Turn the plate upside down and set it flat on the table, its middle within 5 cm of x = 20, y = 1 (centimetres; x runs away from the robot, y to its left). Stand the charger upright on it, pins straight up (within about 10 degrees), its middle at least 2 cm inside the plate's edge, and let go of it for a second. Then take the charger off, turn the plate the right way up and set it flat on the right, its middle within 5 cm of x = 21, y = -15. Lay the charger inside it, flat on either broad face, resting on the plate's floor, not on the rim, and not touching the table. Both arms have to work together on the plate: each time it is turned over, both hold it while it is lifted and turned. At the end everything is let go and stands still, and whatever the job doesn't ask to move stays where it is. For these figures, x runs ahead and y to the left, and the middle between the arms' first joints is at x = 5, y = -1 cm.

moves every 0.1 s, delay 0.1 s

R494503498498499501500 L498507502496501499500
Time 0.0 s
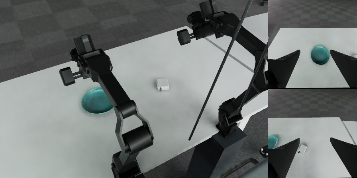C544 R560650488463565567587500548086 L449653428464567565588500548087

R489507495496498501500 L497514503492502497500
R478514490492496503495 L494528506485505494489
R471519486489495504495 L492538508481507491489
R461525482484494504492 L489551511476510486485
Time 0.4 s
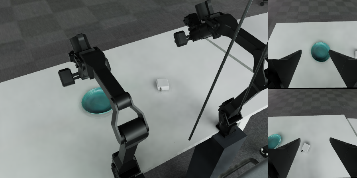C544 R552655484458570558585508552078 L447663430474580554591501542070

R454529479482493503500 L488557513473512483493
R451531478480494502490 L487560514473512480483
R451531477480495502500 L488560514475512478494
R451530478480496500491 L489552512480510479486
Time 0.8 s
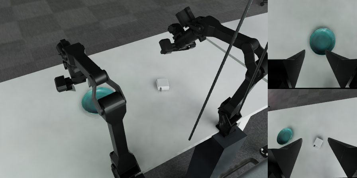C544 R536666477453580538581522554069 L443684434501596527595491530051

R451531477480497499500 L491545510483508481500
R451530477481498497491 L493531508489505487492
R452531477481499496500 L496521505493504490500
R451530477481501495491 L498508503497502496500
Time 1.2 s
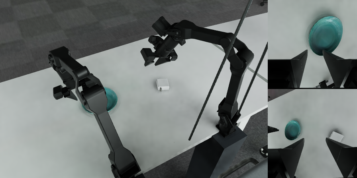C544 R516679467454588513580534549058 L439700437525597506593474525040

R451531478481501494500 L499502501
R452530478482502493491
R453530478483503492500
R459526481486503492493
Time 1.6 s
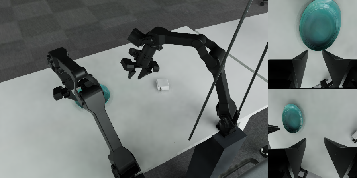C544 R497692458463592491585538537046 L439702437528596504593472524040

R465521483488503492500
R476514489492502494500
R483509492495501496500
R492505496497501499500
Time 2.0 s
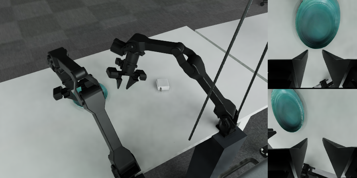C544 R485701452472594479590533528042 L439702437528596504593472524040

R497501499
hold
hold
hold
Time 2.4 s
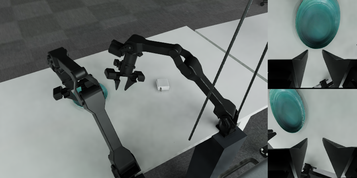C544 R483702452472593477590534526042 L439702437528596504593472524040

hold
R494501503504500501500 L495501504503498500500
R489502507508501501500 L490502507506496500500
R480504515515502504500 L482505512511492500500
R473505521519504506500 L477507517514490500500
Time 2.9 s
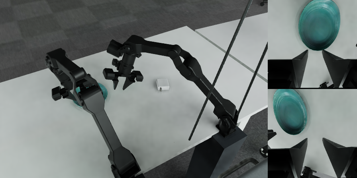C544 R480702454470594484590533529042 L436702439528596510592471526040

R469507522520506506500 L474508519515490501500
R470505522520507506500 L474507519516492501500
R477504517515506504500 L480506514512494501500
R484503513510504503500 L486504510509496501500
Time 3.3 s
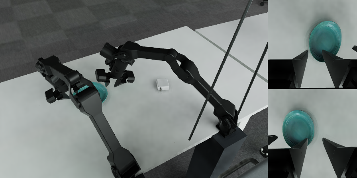C544 R469705462463592512589532531042 L426706446523592532589466532040

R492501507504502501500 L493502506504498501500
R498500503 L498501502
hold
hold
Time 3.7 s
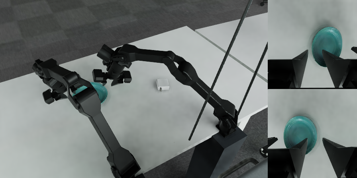C544 R466706464462591518590532531042 L424706448522590538588465532040

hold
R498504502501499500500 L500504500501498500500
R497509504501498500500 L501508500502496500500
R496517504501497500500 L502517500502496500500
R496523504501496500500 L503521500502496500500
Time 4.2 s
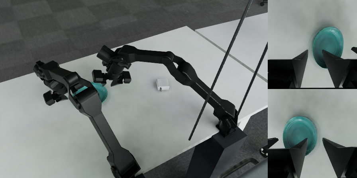C544 R465708465461590519589531532042 L424709448520590540587465535040

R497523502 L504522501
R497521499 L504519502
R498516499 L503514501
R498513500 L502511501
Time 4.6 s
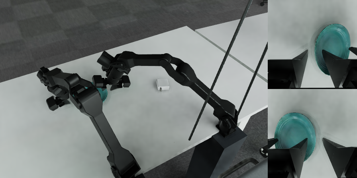C544 R464717465461590518588531536042 L426716448519589542586465537040

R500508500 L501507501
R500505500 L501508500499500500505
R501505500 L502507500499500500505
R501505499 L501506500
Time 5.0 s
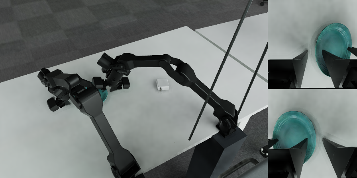C544 R464718465460590518588532536042 L426717448518589542586465537042

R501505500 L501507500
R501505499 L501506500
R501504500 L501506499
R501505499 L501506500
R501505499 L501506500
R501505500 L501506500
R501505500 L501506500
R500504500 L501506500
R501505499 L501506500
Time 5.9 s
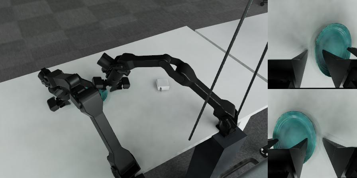C544 R464718465460590518588532536042 L426717448518589543586465537042

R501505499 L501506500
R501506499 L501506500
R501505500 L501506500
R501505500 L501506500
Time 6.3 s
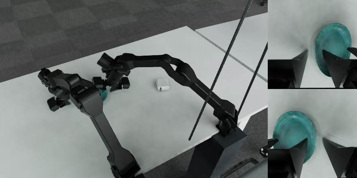C544 R464718465460590518588532536042 L426717448518589543586465537042

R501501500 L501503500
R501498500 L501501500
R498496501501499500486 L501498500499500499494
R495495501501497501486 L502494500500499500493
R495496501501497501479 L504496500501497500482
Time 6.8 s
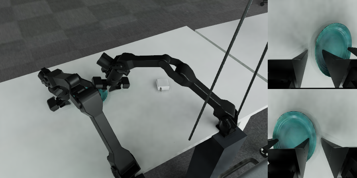C544 R463717465460590518588532536027 L426717448518589542586465538036

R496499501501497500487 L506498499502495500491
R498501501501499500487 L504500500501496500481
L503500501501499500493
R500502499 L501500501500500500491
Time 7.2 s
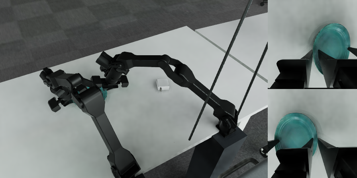C544 R462716466459589519587532539010 L427716447515589544584465543013

R500501498 L503500501
R499501498 L503500501
L503501501
L503501501
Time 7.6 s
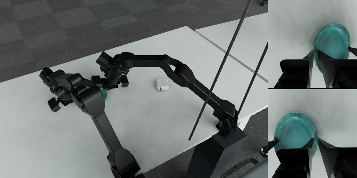C544 R462716466459589519587531539009 L427716447515589544584465543009

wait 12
R502497499501499501495 L504496501502500501495
R504494499503499501506 L506492500503500501506
R514487499507500503500 L516487499508500503500
R522481499511500506500 L523482499512500505500
R534479498517498509500 L536481498517501508500
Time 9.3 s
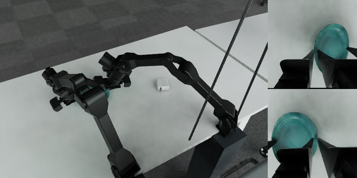C544 R466714466458587524586530541009 L431713447512586550585465540009

R542477497521496511500 L544479497521501510500
R547478496525493511500 L549480496524504512500
R547477497526491512500 L549479496525506514500
R545479496527488511500 L548480496524510515500
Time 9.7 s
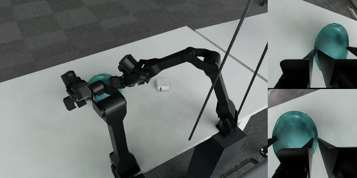C544 R483706465444570544578528556010 L448705446501569572591469528009

R543478497527487510500 L546480496524512517500
R540480497528485508500 L543481497523513518500
R539482497528484506500 L541483496521513519500
R535485496529484504500 L538486497520514521500
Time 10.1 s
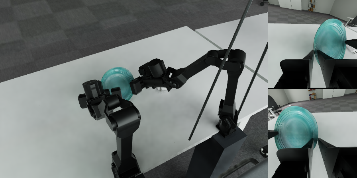C544 R500698465427543553563511577010 L465697444501543590599486506009

R533487495529484504500 L536489497519514523500
R530491496530485502500 L533492497518512524500
R528494496530486501500 L533497497517512524500
R524497496528489500500 L529501498515510523500
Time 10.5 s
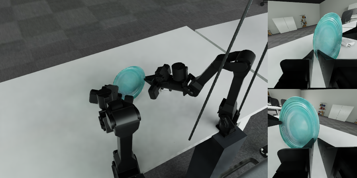C544 R514694465416521549546480587008 L477693444507520598598519489009

R522499496526490500500 L526502498514509522500
R514499496519492501506 L520503498510506516500
R508498496514494501500 L514503498506504512500
R502498497507497501500 L508502500503503506500
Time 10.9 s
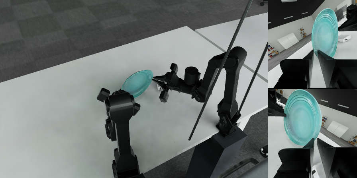C544 R522695465411508544536454581006 L485693443513506599587546486009

R499497497503498501500 L505501500501502502500
R497497497 L503501500
R497496497 L503501500
R497496497 L503501500
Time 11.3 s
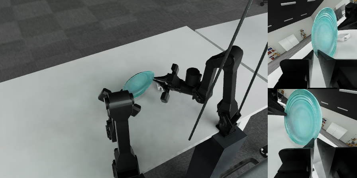C544 R523695465410506544536451580006 L486694443514505599586550486009

R497496497 L503501500
R497496497 L503501500
R497496498 L503501500
R497496498 L503501500
R498496497 L503501500
R498496497 L503501500
R498496497 L503501500
R497497497 L503501500
R497496497 L503501500
R497496497503498499500 L503501500500501503500
R497496497506498498500 L503501500500502506500
R497496497508498498500 L503501500501502508500
R497496497509497498500 L503501500501502509500
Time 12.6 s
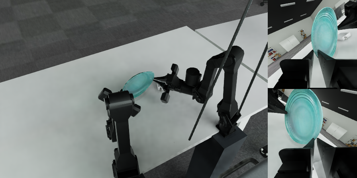C544 R523696465411507544534447578006 L486693443514504599583554486009

R497495497509497498500 L503502501501501509500
R497496497508498498500 L503502501501501508500
R497496497505498499506 L504502500500501505500
R497496497503498500500 L503501500
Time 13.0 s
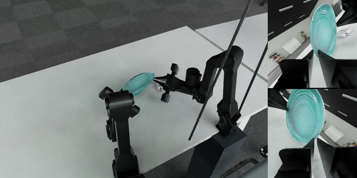C544 R523695465411507545531438572005 L486693443513504599577563487010

R497495497501497501500 L503502500
R496495496501497502500 L503502500
R497495497 L503502500
R497495496 L503501500
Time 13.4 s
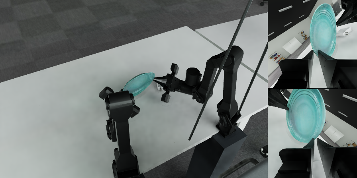C544 R523696465411507544531438572005 L486693443513505599576563487010

R497496497 L503501500
R497496497 L503502500
R496496497 L503502500
R497495497 L503502500
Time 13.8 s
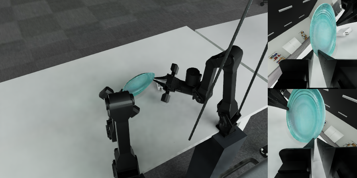C544 R523695465411507544531437572005 L486693443513505599576563487010

R497495496 L503501500
R497495496 L503502500
R497496496 L503502500
R497498496498498501500 L504504500499502497500
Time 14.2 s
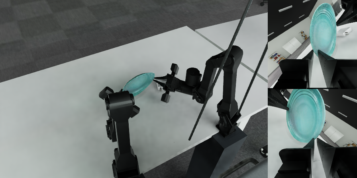C544 R523695465411507544531437572005 L486693443513505599576563487010

R497500496495499502500 L504506499497501494500
R499503494488502504514 L505509497495498488514
R500506492483504505508 L505511495494496483500
R502506492480506508518 L505510494494493478514
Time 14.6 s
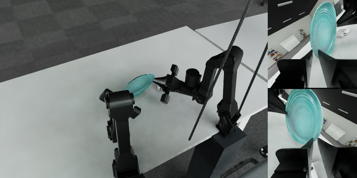C544 R522696462410508543533447578014 L488696442513508599583554484021

R507507498477511509512 L499508493494489476500
R506509498477512509526 L500509494495488476521
R505509498478512509515 L499509494496488477518
R505512498481511507527 L499512495495489481526
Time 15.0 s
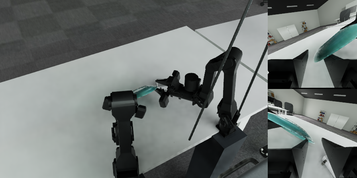C544 R524700459415513552548476585043 L490700440503514599597524494044

R505515498484511504516 L500516495495490484515
R505517496487510502521 L501518494495491488521
R505518496489509501510 L502518493495491491510
R506520494491507497510 L502519491492492494509
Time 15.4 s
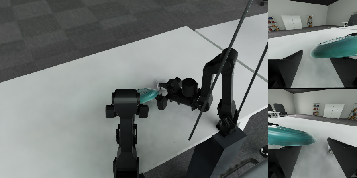C544 R525706457422521560560496580074 L490706437493521598600505506075

R506519492492505494500 L504520490490495496500
R508517489492503491500 L505518487488498497500
R508513488491501490500 L506514486487499498500
R510508486492500492500 L507508484488500499500
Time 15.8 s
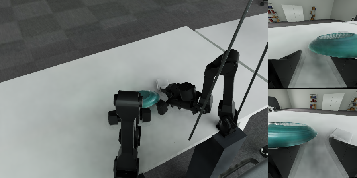C544 R528713453428535560564499577078 L493713432489535593599501511080

R511503485494500493500 L508504483491501499500
R511500483496500495500 L509501481493501499500
R511499483496500496500 L509499481494500499500
R510498483497499496495 L509498482495500499495
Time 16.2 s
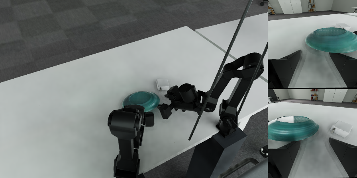C544 R532715446431546556563499578078 L496715425491547588600501509080

R510497485497500496495 L508498483495500500495
R508497489498500497493 L506498488497500500494
R506498493 L503498492498500500500
R502497498 L501498496
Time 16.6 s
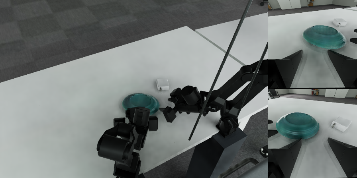C544 R536714440433552553562499579071 L500715419492552585600502508070

R500498500
R500499502
R500499502
R501498502
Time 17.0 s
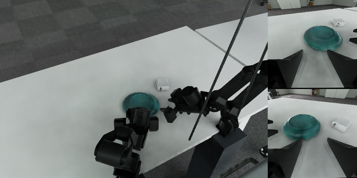C544 R536714439433552553561499579070 L500714418492553585600502508070

R501499502
R500499501
hold
hold
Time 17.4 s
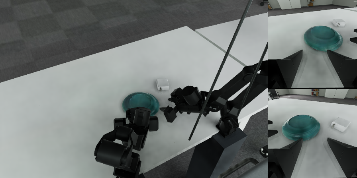C544 R536714439433551554562499579070 L500714418492553585600502508070

hold
R502496501498500499500 L499496500497499499500
R504491501498501497500 L498492499494499499500
R508484506497503495500 L497487504488496497500
R512480511495506494500 L496486510484494496500
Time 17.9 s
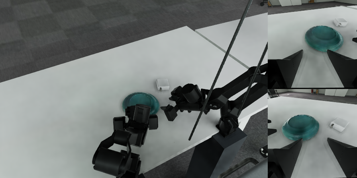C544 R537711440435554553563499578070 L499712418491558581599501510070

R519478522493511492505 L494485525479490493500
R525478531492516491505 L492488534475488493500
R530481542490521491506 L492491548474486491496
R532484549489524492500 L493497555473486490500
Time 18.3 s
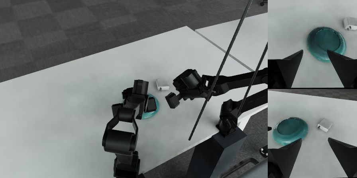C544 R545703450452566558576498566074 L497707429487580558597497525069

R533486554489526493506 L493499559474485490500
R533487554488526494505 L493499559474485490500
R533488553487525496505 L493500551477487491500
R533488552487523497500 L495499544481489492500
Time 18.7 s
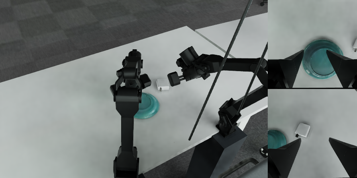C544 R558697471480579558594498535080 L493707452490597523589498546066

R529489546488519498505 L497500531486492495500
R524490540490516499500 L498500521490494497500
R516493528493510499500 L499500510495497498500
R512495519495507500500 L500500503
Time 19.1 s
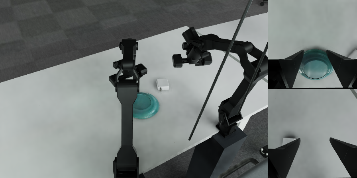C544 R569693489496588548599499510084 L492707464495600504583502555066

R505498508497503500500
R501500503
hold
hold
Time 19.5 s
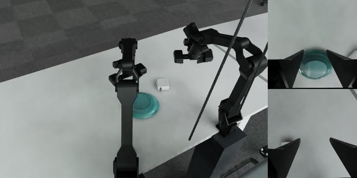C544 R571693492498589545600499506084 L492707464496600503583502556066

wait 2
L500504500
L500509500
L500518499
L500523500
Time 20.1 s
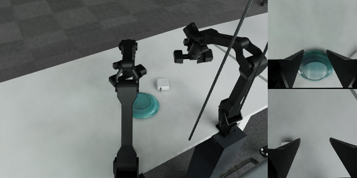C544 R571693492498589545600499506084 L492710464496600503583502556066

L503521497
L505518492
L510511485
L514504480
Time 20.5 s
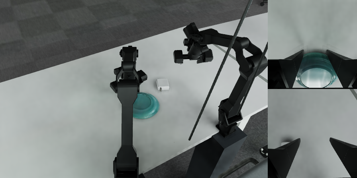C544 R571693492498590545600499506084 L493717462496600503583502556066

L518501474
L519501471
L520501469
L520502469
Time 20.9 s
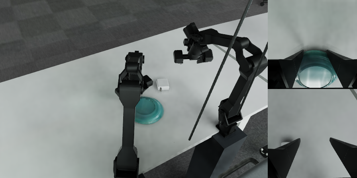C544 R571693492498590545600499506084 L500717452496600503583501556066

L519502470
L518501471
L516500475
L513499479
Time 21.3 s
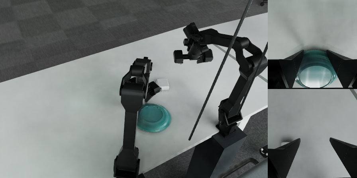C544 R571693492498590545600499506084 L508717441496600503583502556066

L509500486
L505500490
L502500495
L500500498
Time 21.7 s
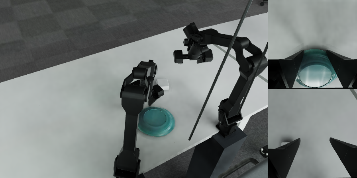C544 R571693492498590545600499506084 L511717436496600504583502556066

hold
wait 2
R496501498 L500497501
R492502496 L498494503
R485504491 L496485502499501500500
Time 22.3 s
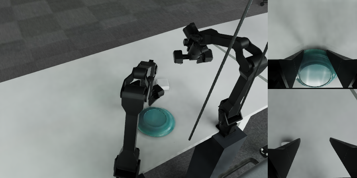C544 R570693492498589545600499506084 L511716436495600503583502556066

R479507488499500500500 L493478500498501500500
R471509484 L488477485492502497491
R467510482499500500500 L483480472487503496491
R465510481 L477488456481502492493
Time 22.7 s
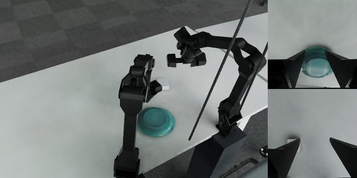C544 R561696486498590544600499507084 L507708433498600497584504555056

R465510481 L473494448479501489495
R465510481 L471497444479497485491
R465510481 L473497444480494483495
R469509483 L475497448483489482492
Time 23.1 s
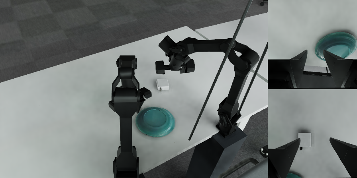C544 R546700479498590544600499507084 L497705413515594470584504555043

R473507486501500500500 L476497452486485482500
R482505490 L483497465491486486495
R488503493 L489498476495489489500
R494501498 L496499489498495494500
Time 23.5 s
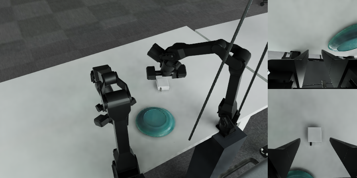C544 R537703473498589545600498507084 L489703397541582461572497569034

R498500500 L498500496
hold
hold
hold
